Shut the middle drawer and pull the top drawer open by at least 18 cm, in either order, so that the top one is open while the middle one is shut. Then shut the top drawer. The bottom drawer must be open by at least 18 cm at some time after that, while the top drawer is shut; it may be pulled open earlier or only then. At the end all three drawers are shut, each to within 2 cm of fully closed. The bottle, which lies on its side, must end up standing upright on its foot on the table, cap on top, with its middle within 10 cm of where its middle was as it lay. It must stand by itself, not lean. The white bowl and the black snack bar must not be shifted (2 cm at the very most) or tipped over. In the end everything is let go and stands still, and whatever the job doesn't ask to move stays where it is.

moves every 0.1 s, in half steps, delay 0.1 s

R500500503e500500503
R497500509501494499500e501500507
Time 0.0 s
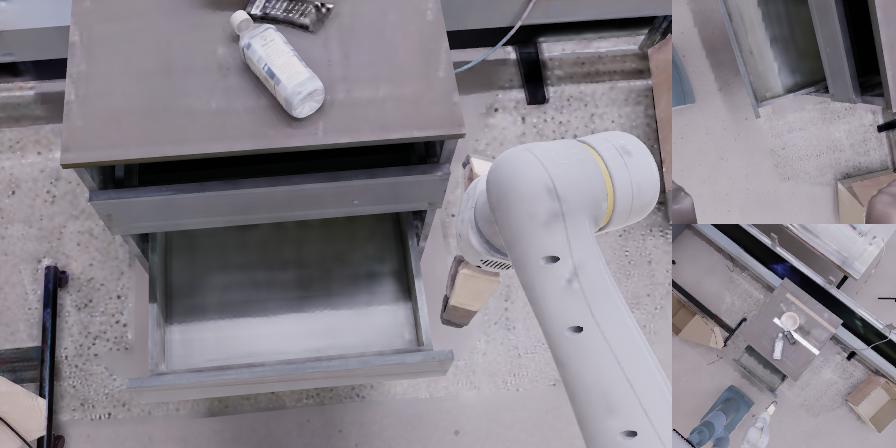C566 R529691323481595524481520404169e541650216

R495500517503488497500e502502516
R490502527506482497500e502504524
R486504537506476497500e502504533
R485504544507474496500e500504540
R479504553508468494500e499506547
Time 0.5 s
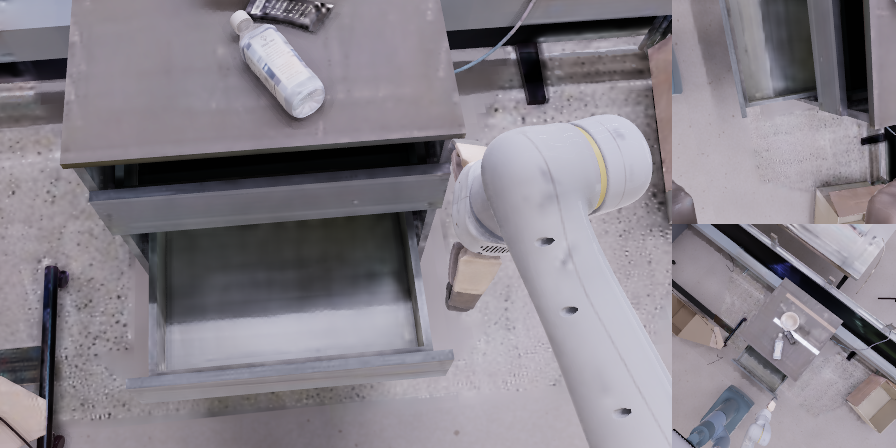C566 R527691329480595525497525403169e542651221

R477504558510464493500e499508552
R474506564511462491500e498510557
R471508567513458493500e498512559
R467510571514456491500e495514565
R465514575514454489500e492516568
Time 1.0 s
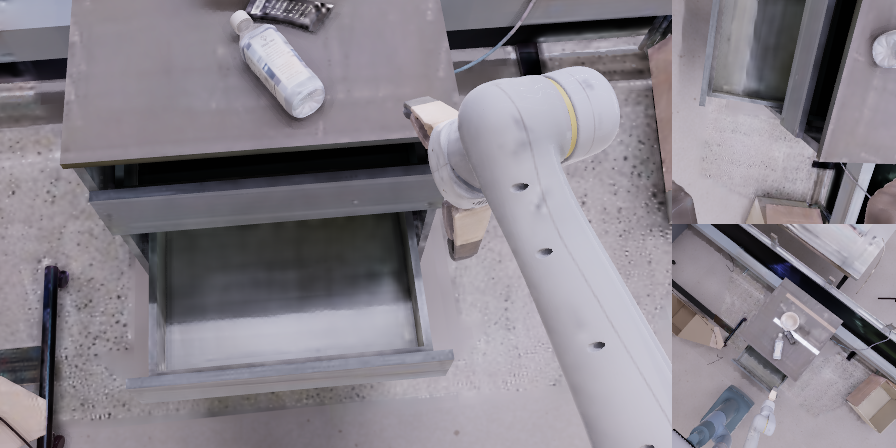C566 R521691344477593528533535412169e541653234

R458514577514452489500e488516572
R456516580515450487500e485518575
R456518580515450487500e484520574
R453520580515450487500e481522574
R451522581517450486500e478524574
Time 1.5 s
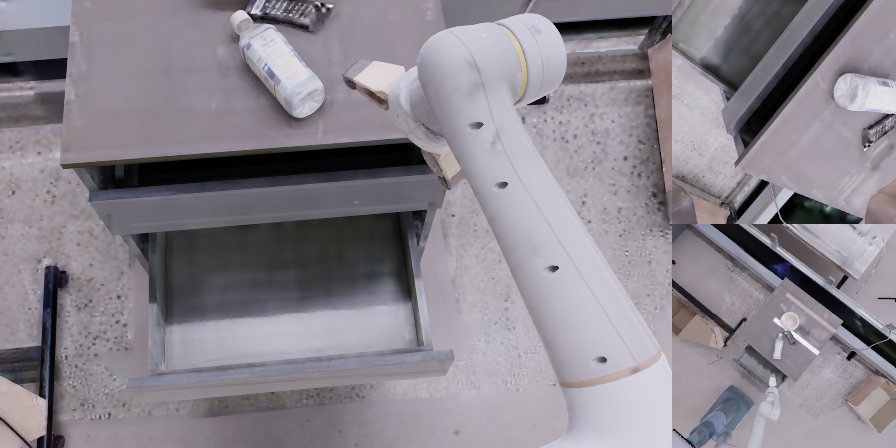C566 R510694366474591531576539447169e537658253

R448522578518450484500e477526572
R446524576518450484500e474526570
R443524573517450486500e471526567
R446526570517454483500e468528567
R446528567517456483500e470528563
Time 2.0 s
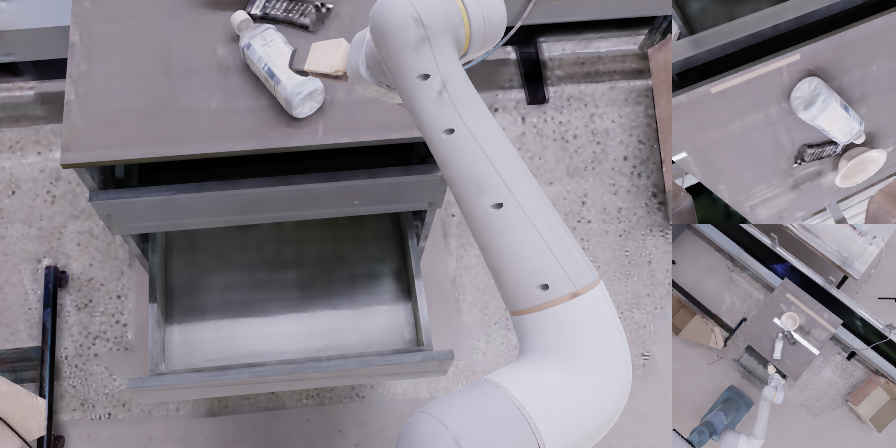C566 R499698383473590535594532490169e532664268

R443528561517456486500e468528558
R445528559515458484500e468528555
R451526553515460484500e467528551
R451526547514464486500e468526547
R457524544513468487500e471524541
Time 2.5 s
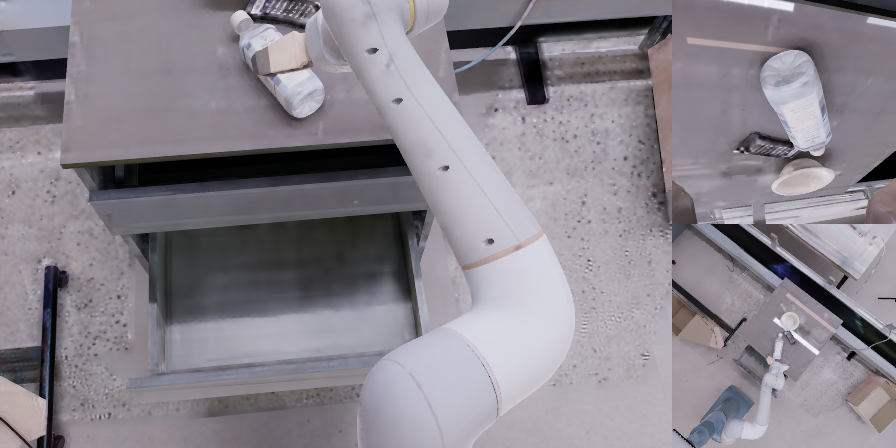C566 R486704399472588539593514535169e524671282

R458522540511472489500e471524538
R462520533510476490500e473520533
R468516527508478491500e478518526
R475514523507482493500e482514521
R482512516506488494500e487510516
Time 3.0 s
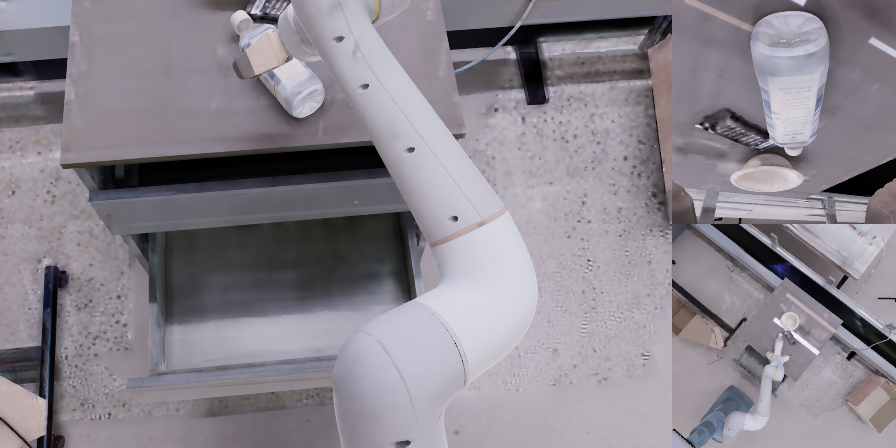C566 R478708406471587540584503554169e518675289

R489508509503494497500e492506509
R493502504e494504506
R496502501
hold
hold
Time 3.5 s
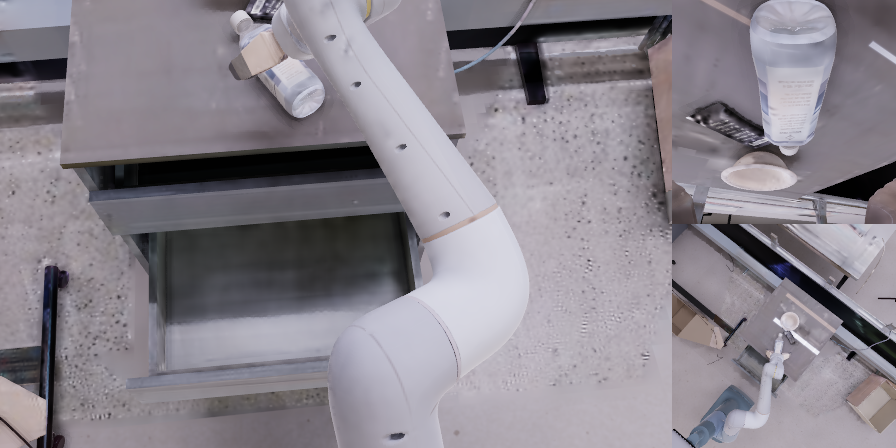C566 R476709408471587541582500558169e517676290

hold
hold
R485522516500500500460
R472544531500500500460
R468556536497500500460
R480540523499500499473
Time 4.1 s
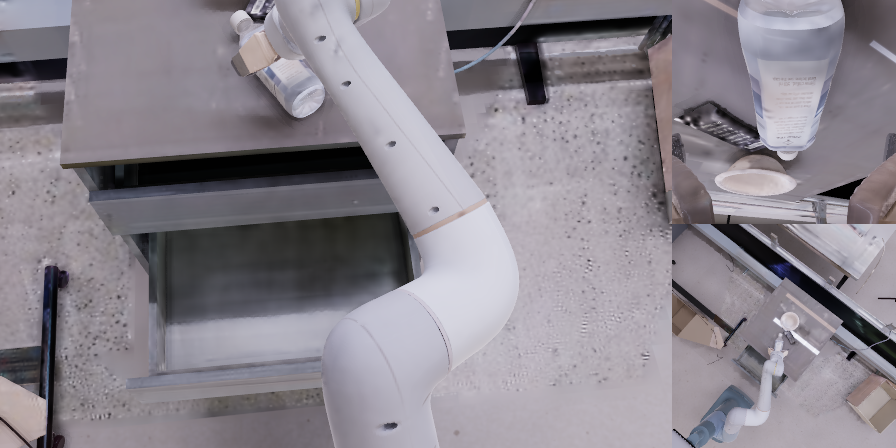C566 R472715412471587541582500558123e515679294

R483532520500500500485
R486528520
R485530519
R489524514
R492518511
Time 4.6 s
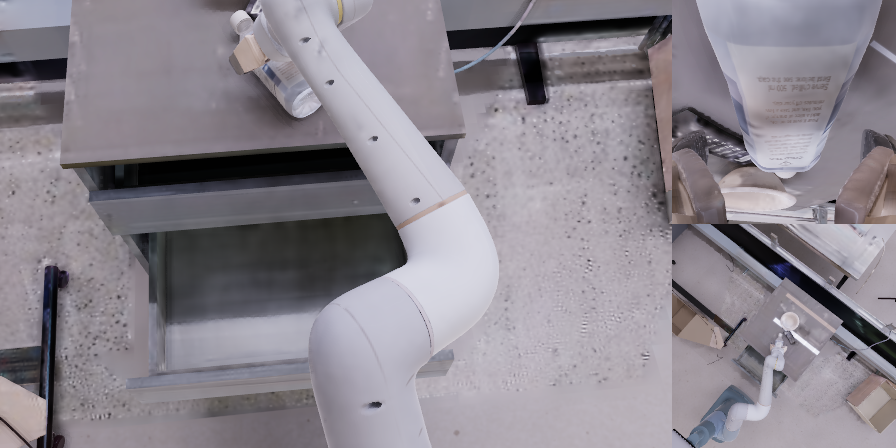C566 R468722417471587540581500558108e512683298

R494514511
R496512510
R496510507
R496508507
R496508507
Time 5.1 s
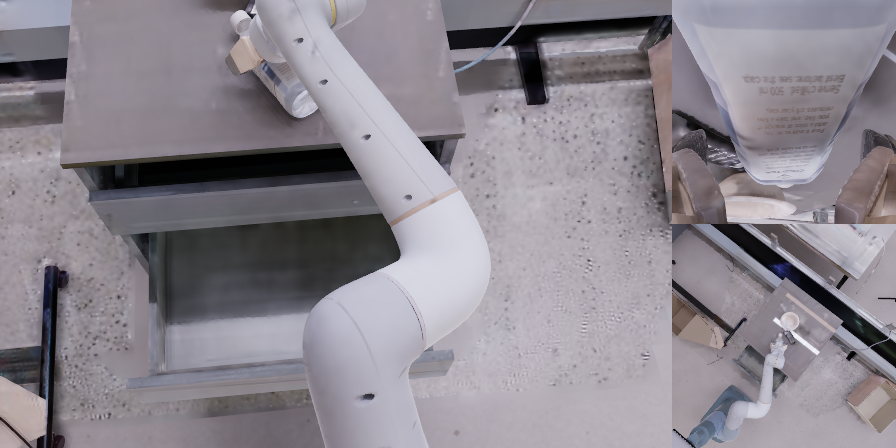C566 R466724419471587541581500558108e510686300

R497510506
R497508506
R500504503
hold
hold
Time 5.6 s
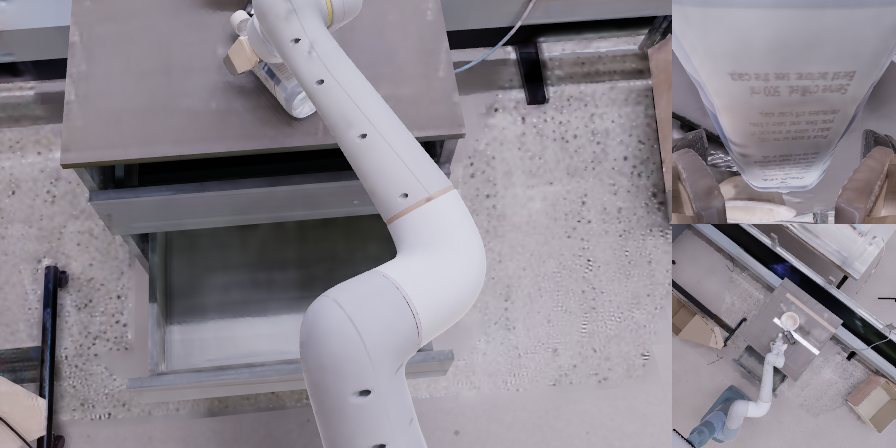C566 R465726419471587540581500558108e509686301

hold
R501500501500502500460
R501500501500500500460
R500500500500500500460
R500500500499500499468
R500498500499500499481
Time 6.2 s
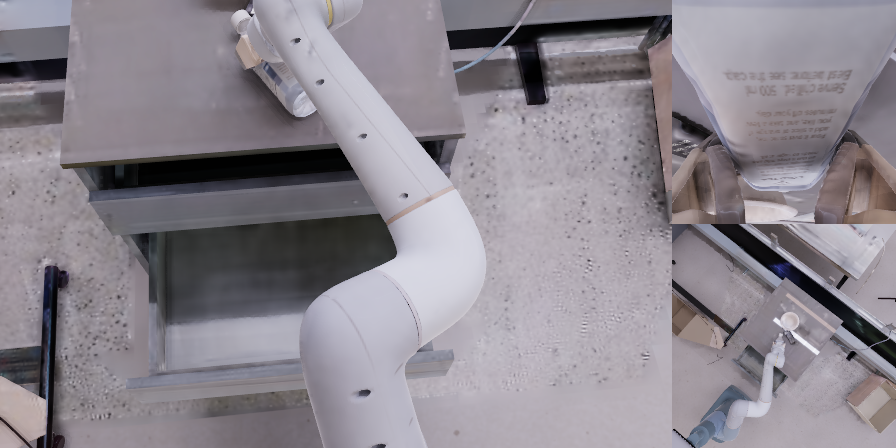C566 R466726420471587540582500558059e510685300

R497498500500500500484
R501474496516504504484
R503450491530510510485
R510434482533512510490
R513430481534512508490
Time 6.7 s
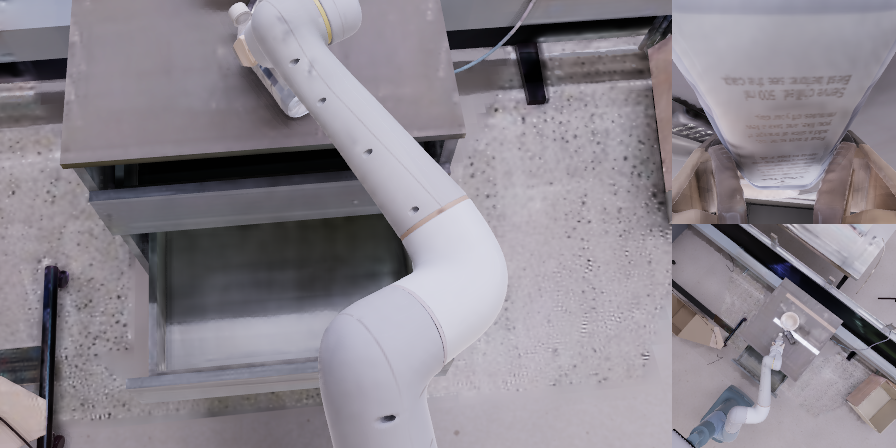C566 R465721420470579553585496553058e515679293

R511440483535510510490
R511450483534510511490
R511454483533512510490
R508456483534512508490
R505458483534510508490
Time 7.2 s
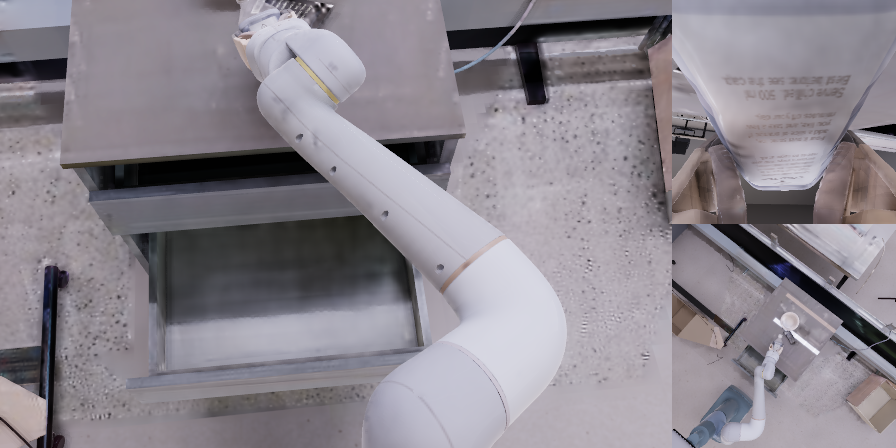C566 R467708417471552580591489539058e526666275

R510462484534510508490
R510464487534512508490
R504468484534512508490
R507472484534512508490
R513480487534512508490
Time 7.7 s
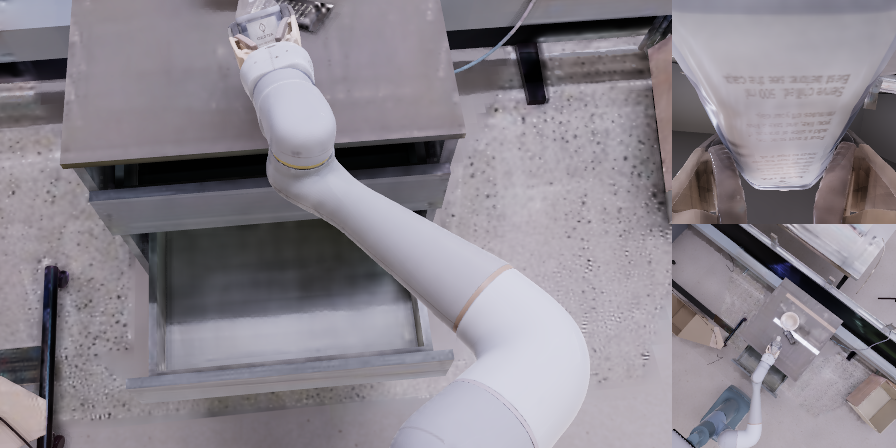C566 R467698413477521595596487526058e530664268

R515488490531512508490
R513492490530512510490
R513492490531514511490
R511496489533512510490
R510500490533512510490
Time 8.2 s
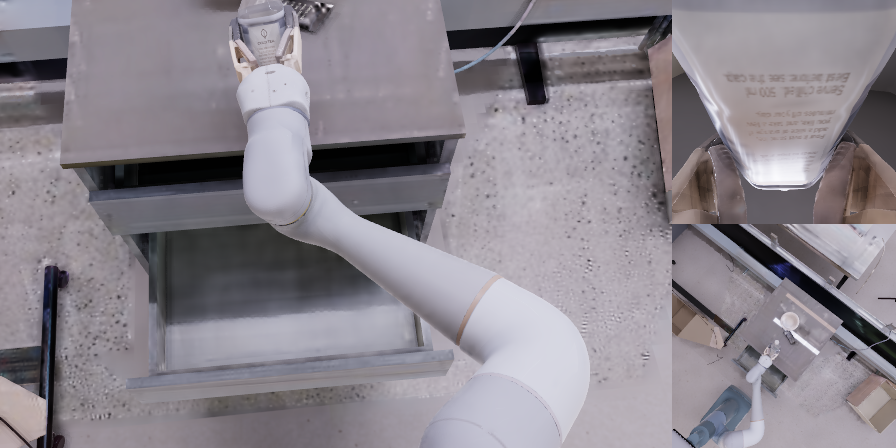C566 R469693409488488598599489511058e535671272

R510504490531512511490
R504508496516506507490
R503510497514506506490
R507496493523510508490
R500508494518508507490
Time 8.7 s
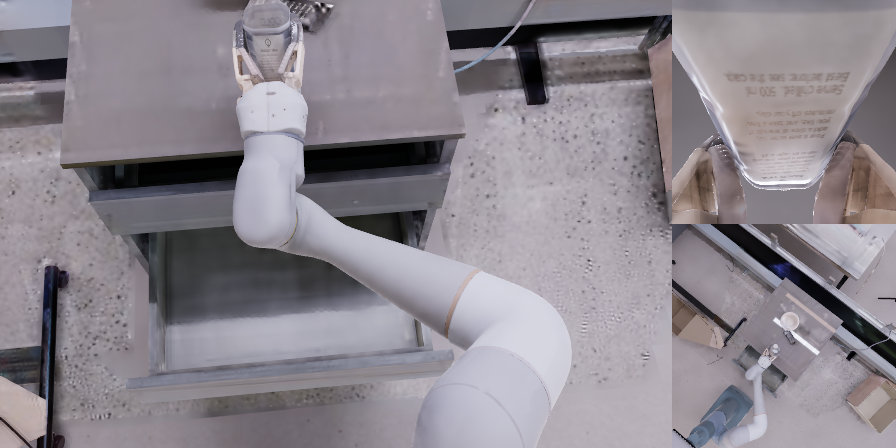C566 R471692406497465594600495501058e534678280

R499508496517506505490e471508533
R501506496520506505490e462504533
R497502492521508504490
R496504496516506504490
R499506501506502503490
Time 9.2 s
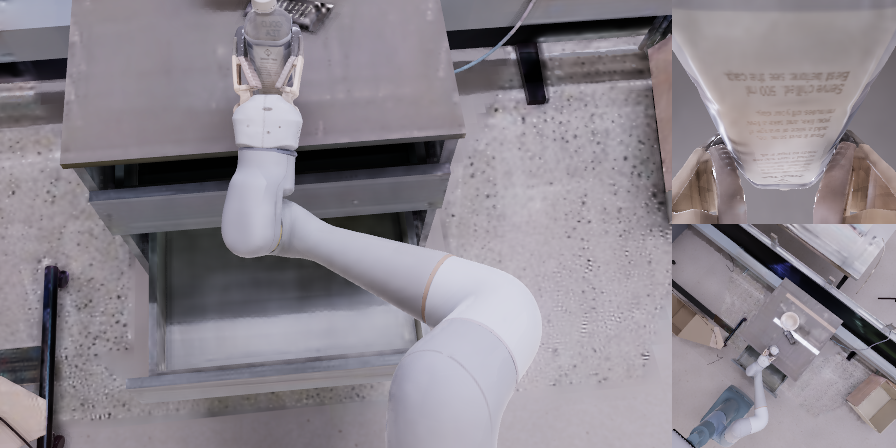C566 R471693404504451587600500495058e529681286

R504502504e484488502
R506498503e486486497
R499490499
R501492499
R504496501
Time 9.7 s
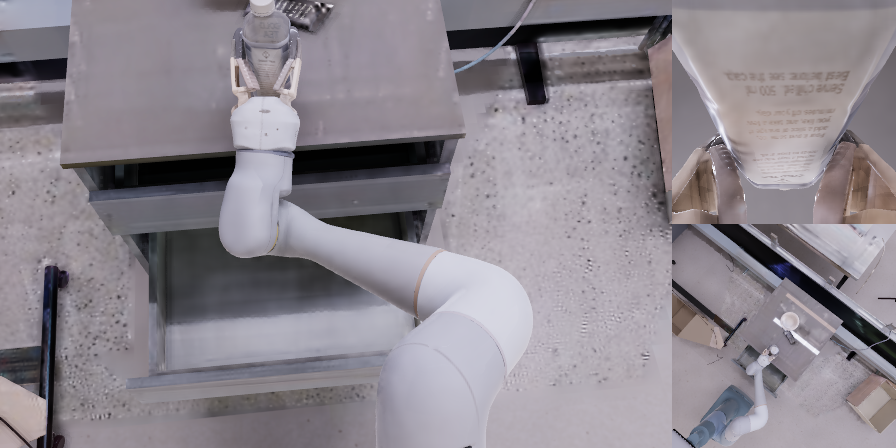C566 R471694405504450587600500495058e527681288

hold
hold
hold
hold
hold
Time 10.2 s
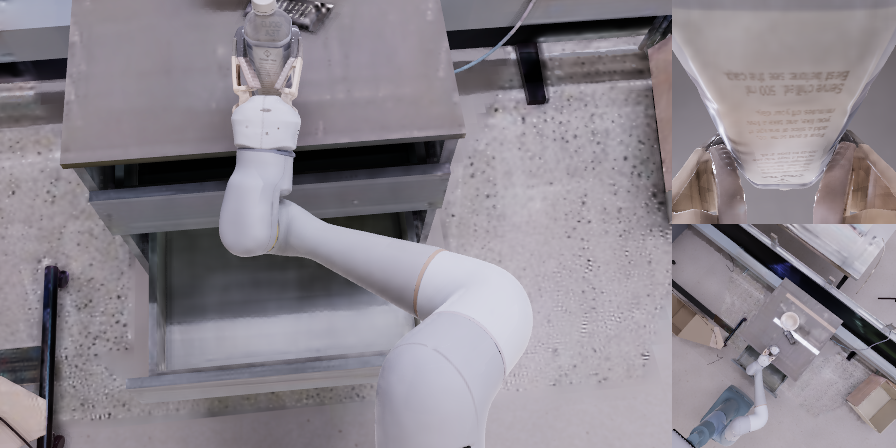C566 R472693405505450587600500495058e526681288

hold
R500506500
R500510500
R500514500
R499518501e476482502
R499518501e469478500
R489504497
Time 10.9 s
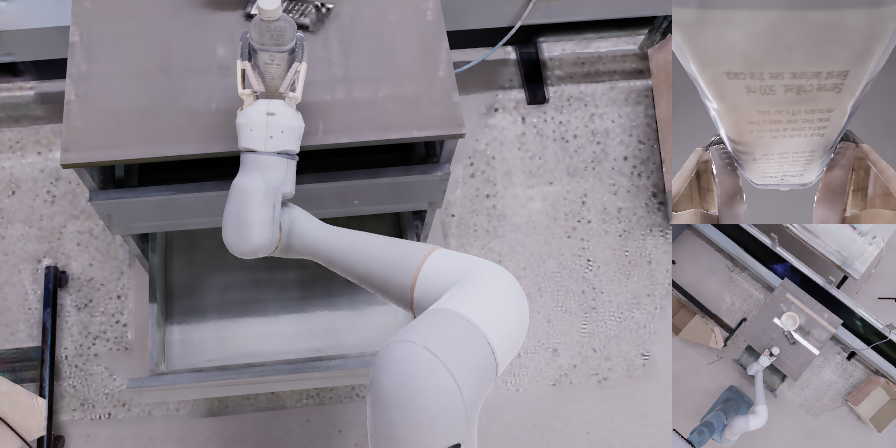C566 R473696405505450587600501494058e524680288

R493506499
R500506500
R500506500e490492499
R499504501e490492499
R494500500
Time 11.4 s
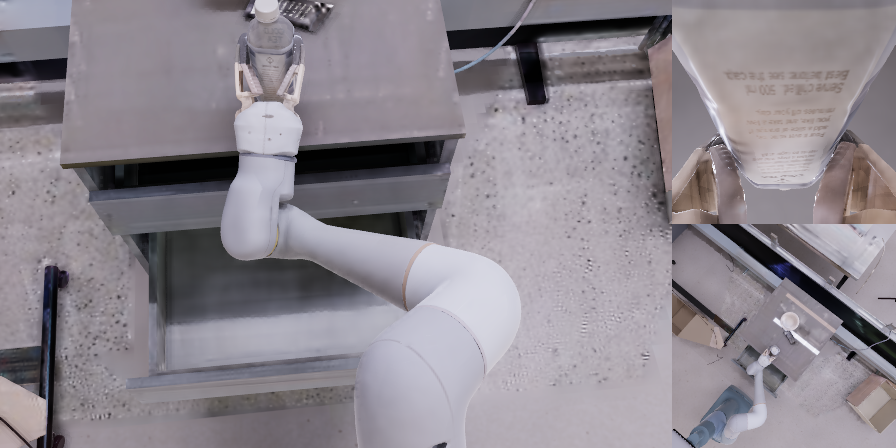C566 R472697405505450586600501494058e521678289

hold
hold
hold
R500502500499500499540
R500500500500500500540
R500496497500500500540
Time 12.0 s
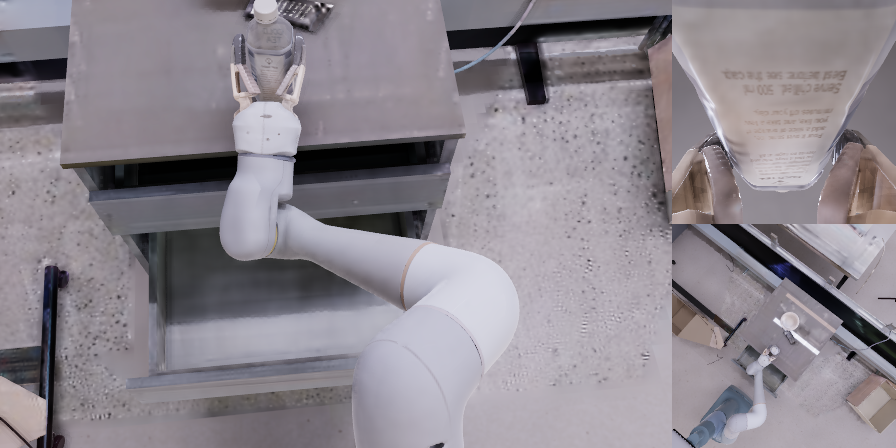C566 R472697405505450587600500495088e521677288

R501496496500500500520e484482493
R500482477500500500507e487468479
R491462458
R494446438
R496438426
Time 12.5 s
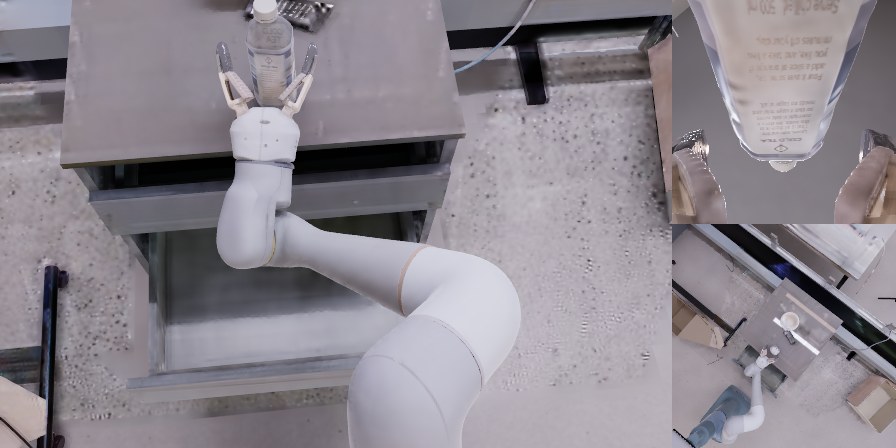C566 R471692397505451587600500495108e521671282

R499432421
R498432419
R500458452
R503480483
R501500499
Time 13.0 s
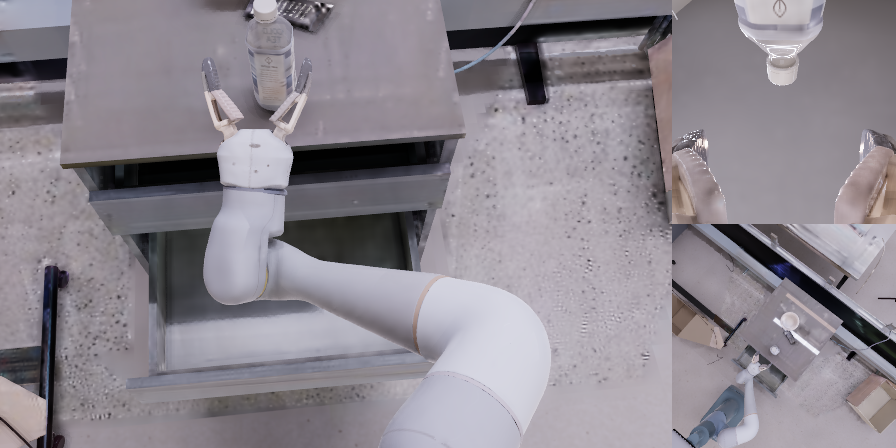C566 R470681383505450587600500495108e525663270

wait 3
R499508499497500497500e503498497
R496530493487500490500e507496490
R490560485477500480500e513494479
R488588472469500469500e518490470
R485616458460498461500e522488460
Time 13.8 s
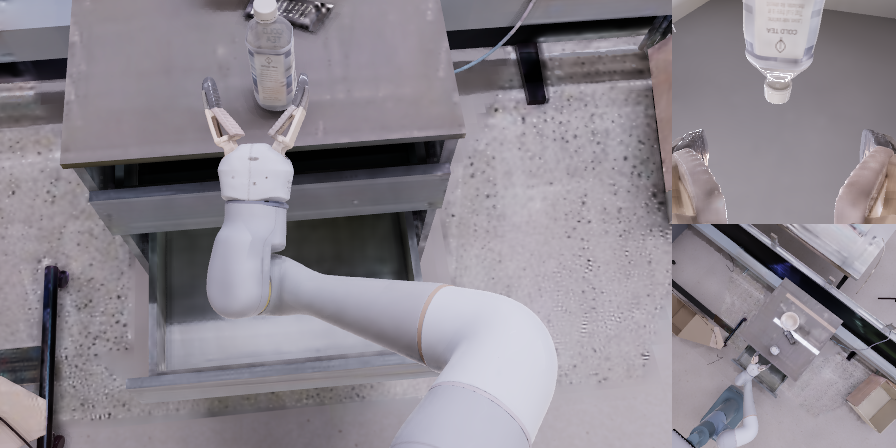C566 R468693381499465594599485496108e527662265

R489638436456496451500e524486450
R492656414451490444500e523484442
R502670392450486440500e523482433
R516674373453482434500e520482430
R531678354453478431500e518482428
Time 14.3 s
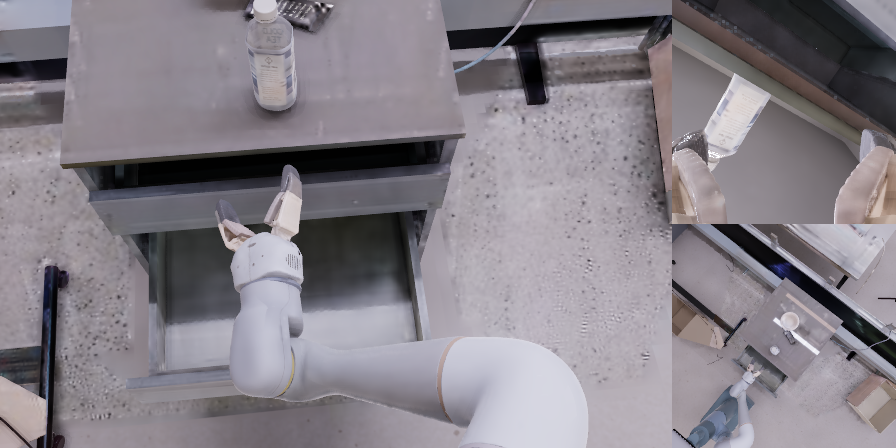C566 R466733360484510598580442519108e531659254

R549672344454476433500e513482423
R566660338457474435500e509482425
R582644339458472440500e505484426
R590626348463474444500e499484429
R596602362468478452500e495488439
